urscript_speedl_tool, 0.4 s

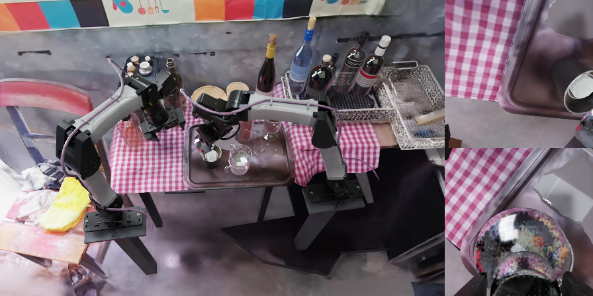R -52 885 629, -37 90 25, 73 12 67, 44. L -182 880 641, 21 98 4, 91 -21 36, 89. Camera 1081, 0 84 55, 100 0 0

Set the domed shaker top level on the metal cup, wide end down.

speedl(in_tool([-0.041, -0.012, 0.001, -0.22, -0.37, 0.30]), a=5) # right
rq_move(255) # right
speedl(in_tool([-0.019, -0.059, -0.021, -0.05, 0.21, 0.67]), a=5) # left
rq_move(1) # left
